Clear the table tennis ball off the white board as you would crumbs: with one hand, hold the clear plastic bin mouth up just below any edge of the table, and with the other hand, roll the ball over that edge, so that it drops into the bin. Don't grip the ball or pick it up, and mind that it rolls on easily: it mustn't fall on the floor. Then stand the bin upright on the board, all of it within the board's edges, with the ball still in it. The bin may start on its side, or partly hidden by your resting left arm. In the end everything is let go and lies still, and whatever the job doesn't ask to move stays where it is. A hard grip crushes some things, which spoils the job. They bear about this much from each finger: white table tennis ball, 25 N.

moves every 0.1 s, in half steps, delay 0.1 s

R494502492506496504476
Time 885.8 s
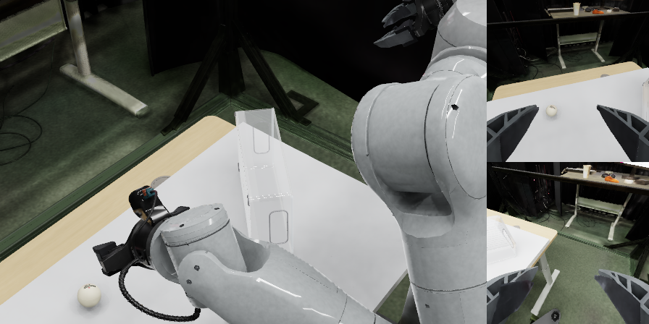C540 R573673555423559524528498596079e648660469 L460677417452559565581501558079e562662346

R487504482511490506476
R486506475512488508487
R484508474512488508500
R484508474512488508500e508498474
R483508473512488508500e511496477
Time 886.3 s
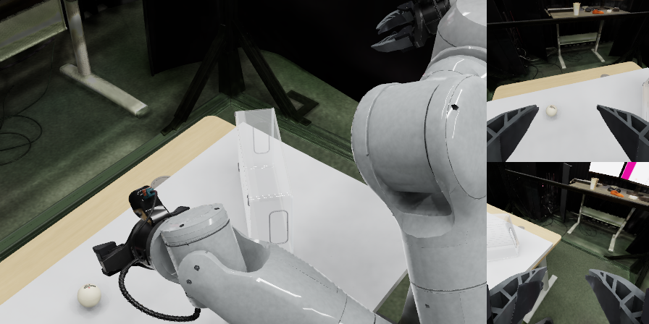C540 R570674551417552523520489597056e647661465 L460677417452559565581501558079e562662346

R487510471512488508500
R485510472512488508500
R487508477510488507500
R485506478510488508500
R485508476512488508500
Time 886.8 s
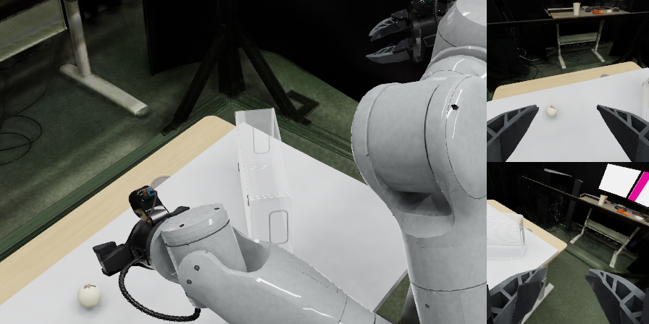C540 R566675544411542518509477597056e648661459 L460677417452559565581501558079e562662346

R486512474512488508500
R487510477511490506500
R487510477510490507500
R485508476512488508500
R486510474512488508500
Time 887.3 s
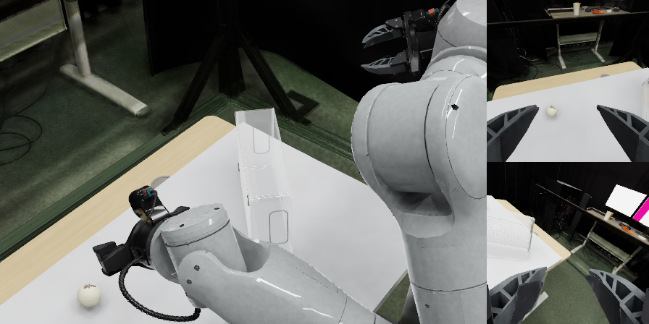C540 R562677538407534513500465594056e646662455 L460677417452559565581501558079e562662346

R487510477510490507500
R487510477510490507500
R485508476512488508500
R484510474512488508500
R487510477510490508500
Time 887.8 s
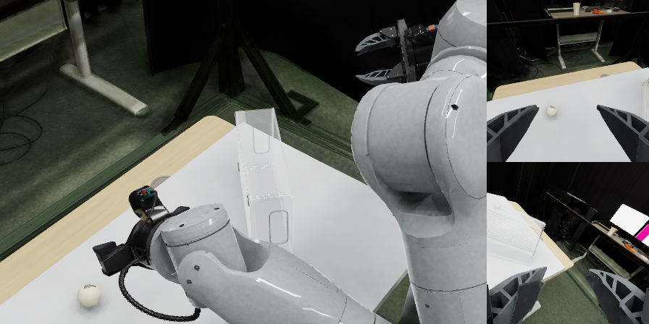C540 R559678533404527507494455589056e645662453 L460677417452559565581501558079e562662346

R487508477510490508500
R485508476512488508500e503498501
R484508474512486508500e502500504
R487510477510488507500
R486508480511490506500
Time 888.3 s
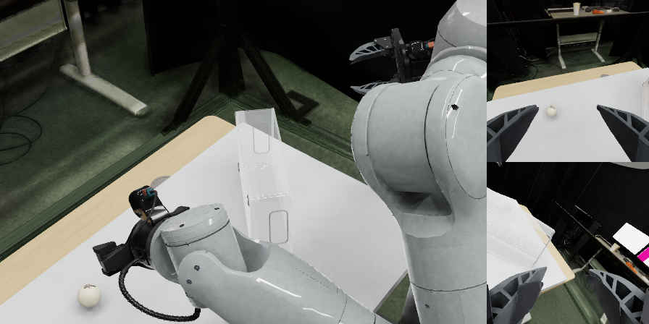C540 R555680526402520499488444582056e645663452 L460677417452559565581501558079e562662346

R485508476512488508500
R484508474513488509500
R485508478510490507500
R485508478510488507500
R485506476512486508500
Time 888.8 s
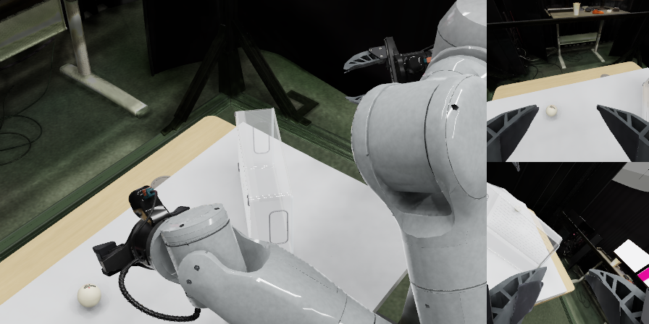C540 R551681520401513490484434573056e643664452 L460677417452559565581501558079e562662346

R483508477514488507500
R484506479512490508500
R485506478510488508500
R485506476512488508500
R485508476514488507500
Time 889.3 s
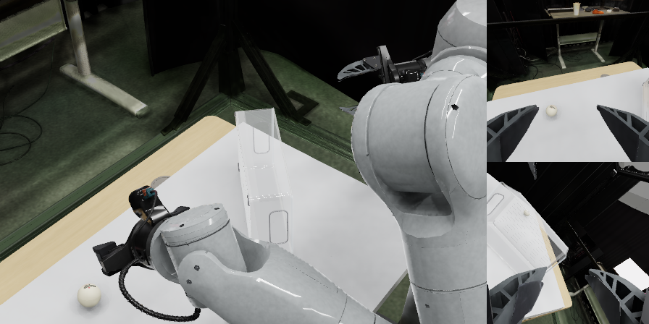C540 R548683515402509482482425564056e641664454 L460677417452559565581501558079e562662346

R485506478512488508500
R485508478512488508500
R482506475511488504500
R491506485508492507500e633406630
R496512478510488508500e629392654
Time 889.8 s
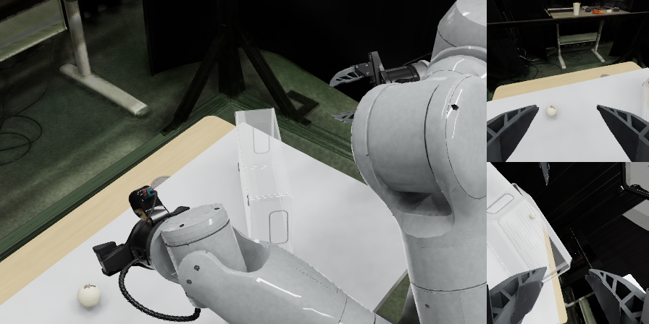C540 R543683511403506475481418555056e644662459 L460677417452559565581501558079e562662346

R500520467512484508500e595400643
R499524454516480506500e558416625
R495524452516478506500e527438602
R493522457516478506500e502464572
R491516471513484505500
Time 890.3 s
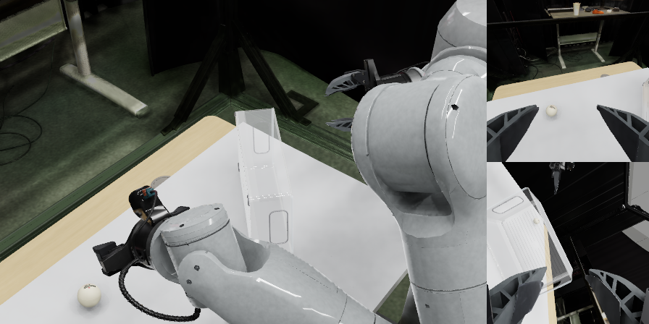C540 R541685504407502464482410541056e658648483 L460677417452559565581501558079e562662346

R487508477511488506500
R485506476512488508500
R485506476515488509500
R486506480511488506500
R486506480511488506500e483498525
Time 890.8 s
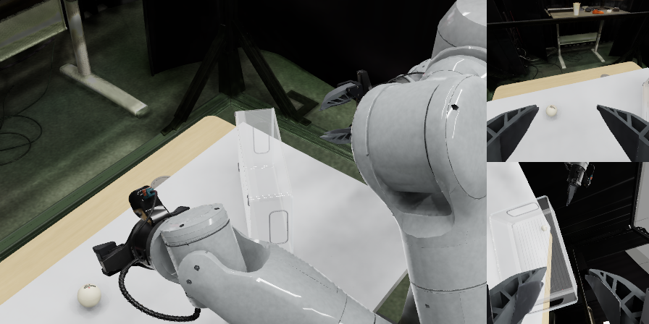C540 R538687498411501455484406529056e654648489 L460677417452559565581501558079e562662346

R485506478512488508500
R486506480512490508500
R485504483510490507500e483494525
R490502487506494504500e488484536
R494506487510492502500
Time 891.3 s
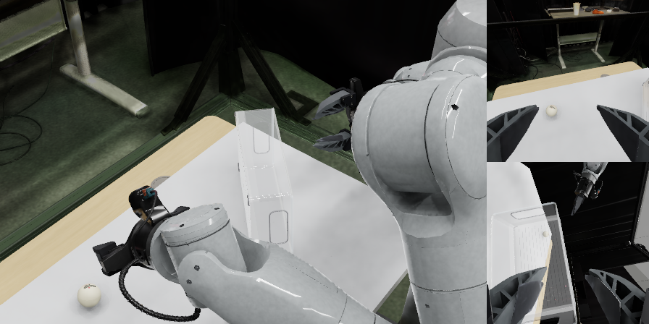C540 R534688493415501447488402518056e650648493 L460677417452559565581501558079e562662346

R493506485509492505500
R490502489507494506500
R492504488506494504500e486484531
R493502490505494502500e487478539
R496506491507492501500
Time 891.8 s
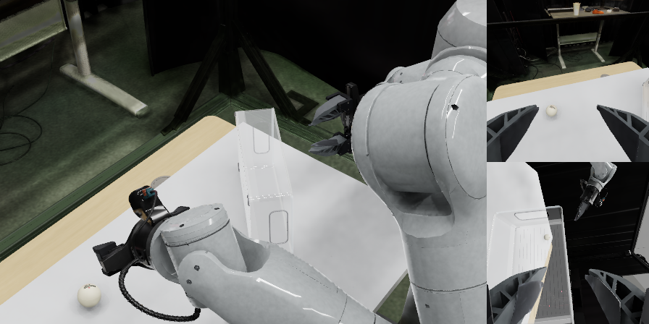C540 R533689490418501443491401511056e647647498 L460677417452559565581501558079e562662346

R494502492506494504500
R493504494503496503500
R496502495e491484524
R496502495503498501500e491480528
R498504492507494501500
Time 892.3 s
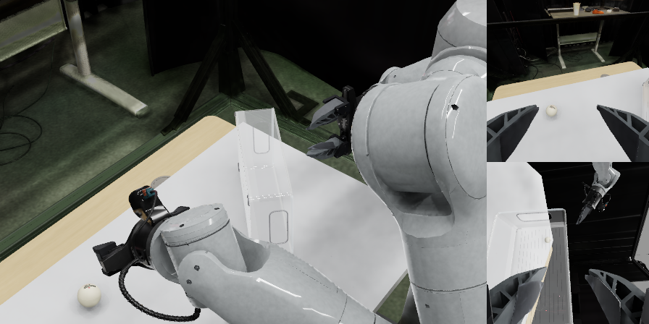C540 R531690488420502440492401507056e645645502 L460677417452559565581501558079e562662346

R496502491505496502500
R495502494503496503500
R494502492503496503500e489494514
R493502494505496502500e488490517
R497504493505494502500
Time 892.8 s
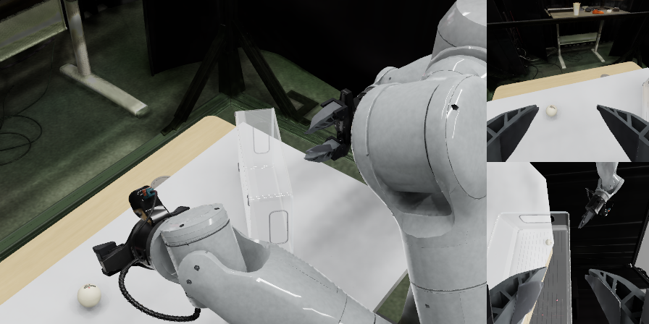C540 R530690485423503436494400502056e643644505 L460677417452559565581501558079e562662346

R495502494505496502500
R496502495
hold
Re495494509
Re495494509
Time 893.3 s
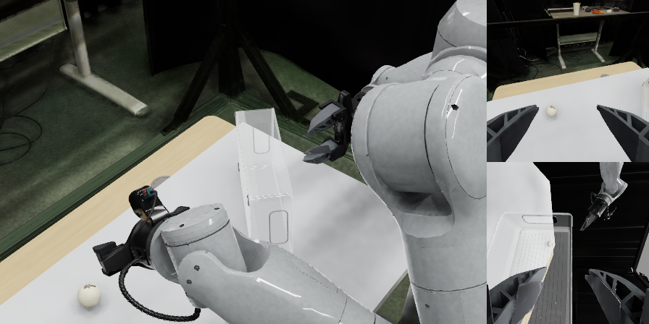C540 R530691485424504435495400500056e641643506 L460677417452559565581501558079e562662346

hold
hold
hold
hold
R489500496
R477498493
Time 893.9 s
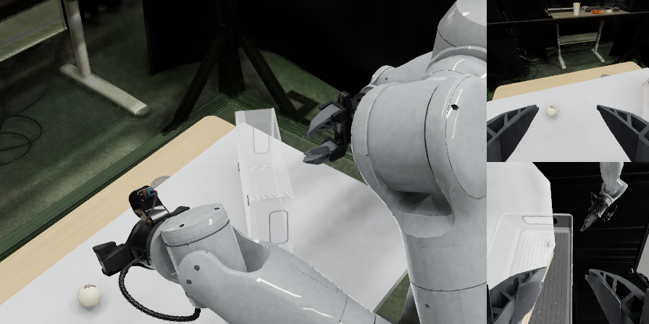C540 R529691484424504435495400500056e641643507 L460677417452559565581501558079e562662346

R472496491
R472498491
R477498493e483500510
R477500493499500498500e482498513
R475502494
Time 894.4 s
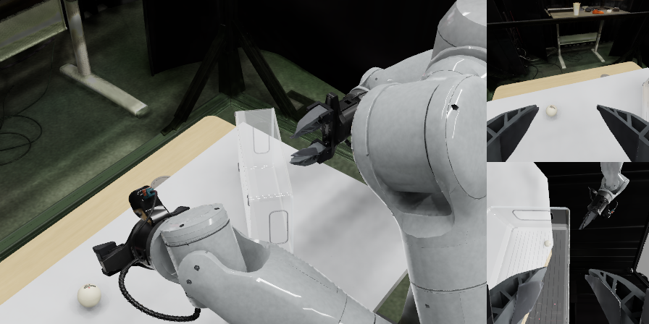C540 R523690482424504435495400500056e637645507 L460677417452559565581501558079e562662346

R478500495
R478500495501498497485
R475500494501500497485
R476496496500500500491
R478498495500500500486e480498509
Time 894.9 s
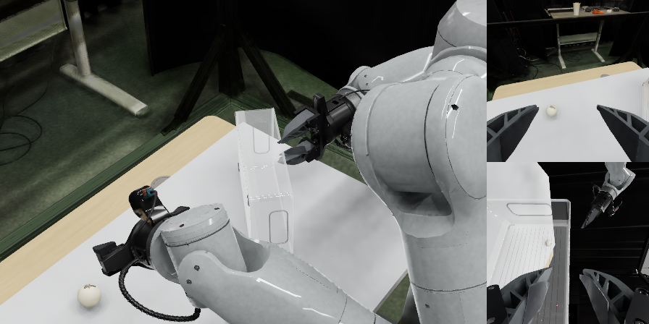C540 R517690480425505434494400500041e633646508 L460677417452559565581501558079e562662346

R478500495500500500487e479496512
R484502494502500499493
R491502500501500497471
R497502499499500498472
R497500499500500500486
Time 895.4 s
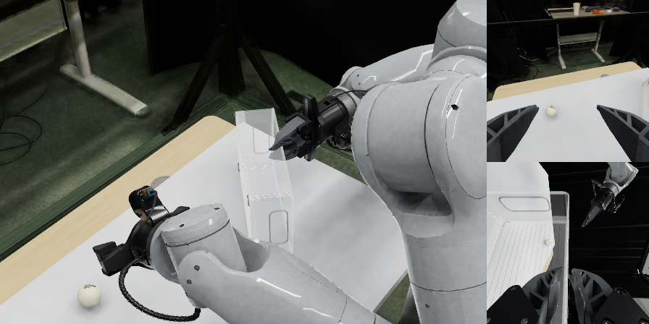C540 R514690480425506435493400499009e631646509 L460677417452559565581501558079e562662346

hold
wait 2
R500488500
R500474500
R500450500
R499434503
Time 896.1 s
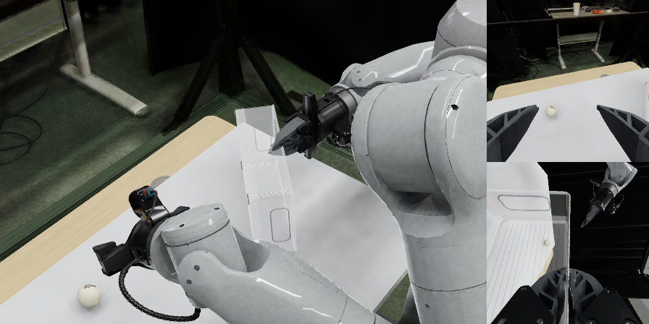C540 R514687479425507435492400499003e631645509 L460677417452559565581501558079e562662346

R501454502
R500482500
R498496501
R498496501
R498496501
R498496501
R498496501
R498496501
R500496500
hold
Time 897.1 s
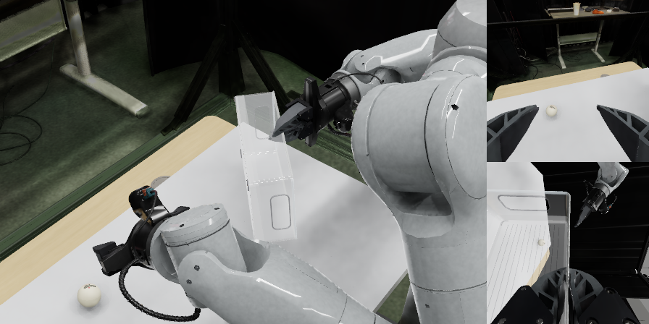C540 R514680480425506435492400499003e634642511 L460677417452559565581501558079e562662346

hold
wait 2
R499498503e500500500
R496494511496504502498e502500499
R494488520492510502498e505500497
R490484531490516502498e511500495
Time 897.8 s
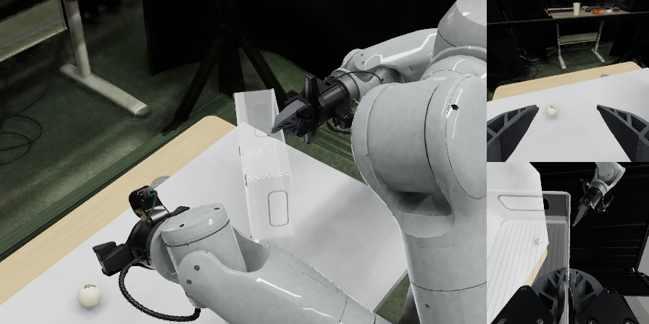C540 R513678481423504436494400502003e634642511 L460677417452559565581501558079e562662346

R488480541488520503498e515498495
R487472552484524503498e517498494
R490470564481530502498e521498493
R492472574481534502498e524496491
R497474583478536501498e524496491
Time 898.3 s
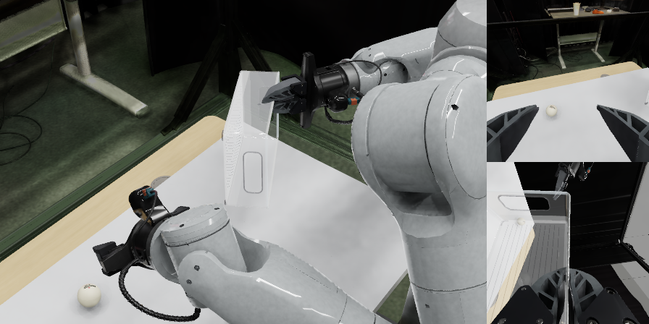C540 R509671495410493456499401517003e638641509 L460677417452559565581501558079e562662346

R502476596474538501498e524496491
R511480605473540499498e526494490
R519488612472542497498e528492489
R528494617470544496498e528490489
R538506619467544495498e528490489
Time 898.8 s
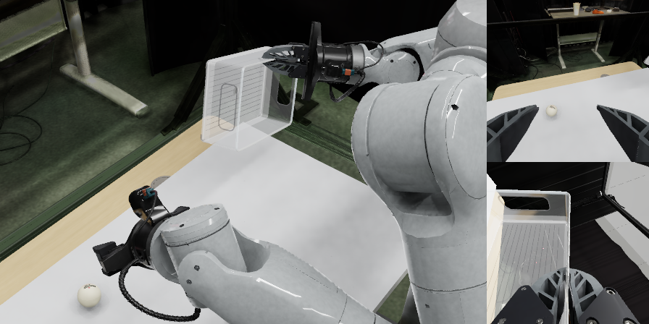C540 R512665527401487501512410542003e645639507 L460677417452559565581501558079e562662346

R548514619466544494498e528488489
R558524616465544492498e529486491
R565530607463544491498e529484491
R571540597462542489498e529482491
R576546584462538489498e527480492
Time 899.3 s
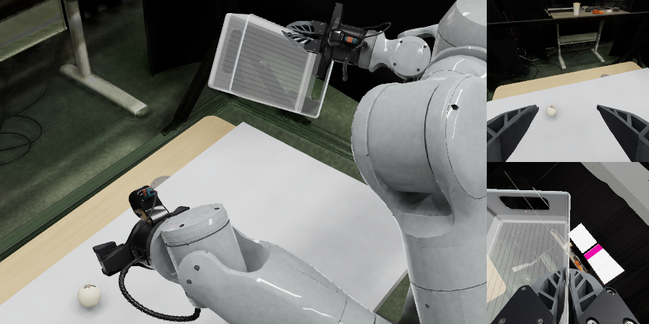C540 R527671557410501544529428562003e652636504 L460677417452559565581501558079e562662346

R579552571459536488498e527480492
R579556556457534489498e525480493
R578556541459532488498e523478494
R576560526458528486498e522478494
R569558512457524489498e520478495
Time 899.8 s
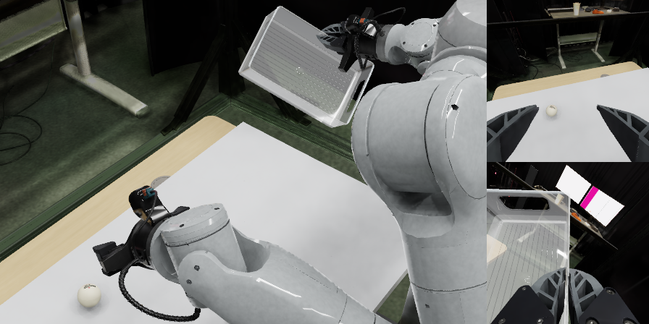C540 R548687572430533564545452575003e658631502 L460677417452559565581501558079e562662346

R566554500458522491498e518476496
R559550488458520491498e516476497
R551546476460516490498e514478498
R543538469463512491498e513480499
R536534464464510493498e511480499
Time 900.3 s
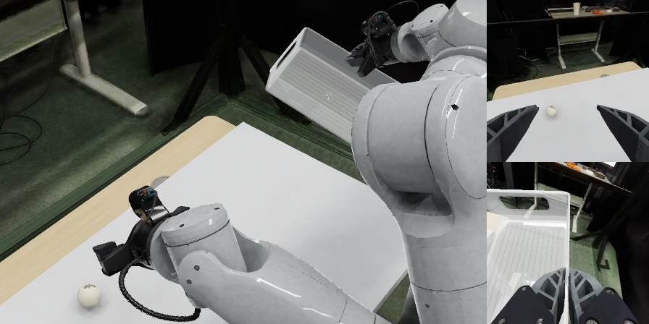C540 R563700568446562557557478579003e662625502 L460677417452559565581501558079e562662346

R530528460467510495498e509480500
R525522458470508496498e509482500
R521518459472504496498e506484499
R515514462474504497498e504488500
R512510468479504498498e504490500
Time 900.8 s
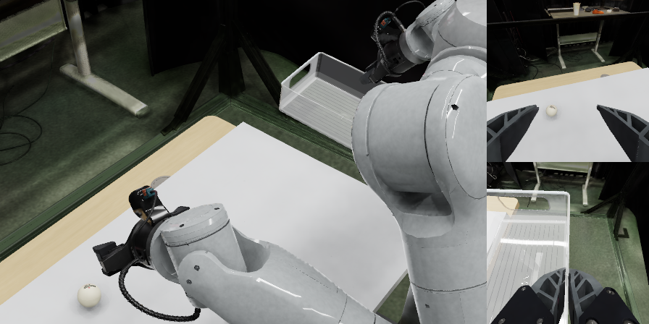C540 R569706557452578540563498578003e664622501 L460677417452559565581501558079e562662346

R507506472484502499498e503490501
R504504480488500499498e503492501
R501502488e501496502
R500500496e500498500
hold
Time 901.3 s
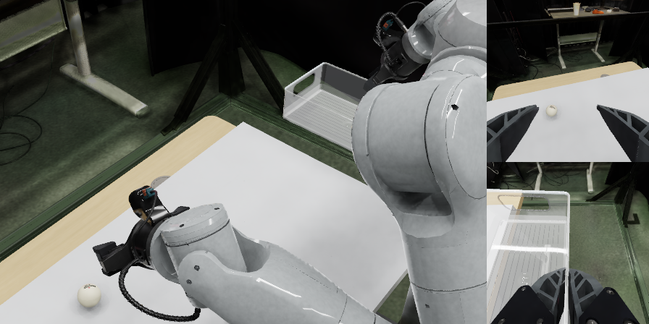C540 R571707553454582534564504577003e665620502 L460677417452559565581501558079e562661346

hold
hold
hold
R497512497 L496506500498506501460
R497522497 L489512501495512503460
R502526499 L483518501493518503460
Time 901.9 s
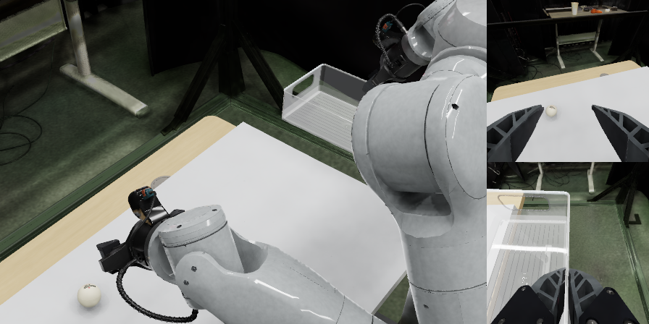C540 R570709552453582533563505577003e664620502 L460678417454559566583502556056e560661345

R501520502 L481520502492522506473
R499518503 L483522501492520506486
R498518501 L483522501491520504495
R498518501 L483522501491522504500
R500518500 L480522500491522504500
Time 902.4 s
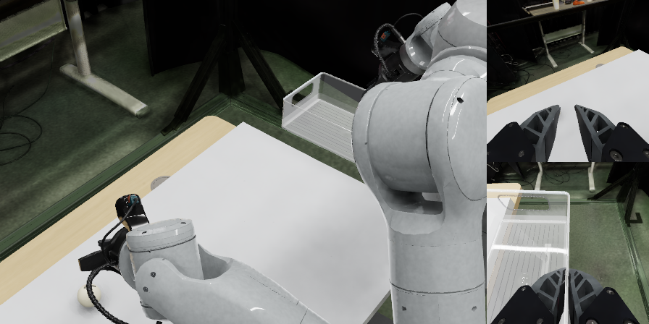C540 R570714552453582533563504578003e663622503 L456682418464562570592510539019e550658339

R501512502 L487516500495514503500
R500512500 L485516500495514503500
R498516501 L486520502491520504500
R500520500 L480524500490522507500
R500512500 L487516501495514503500
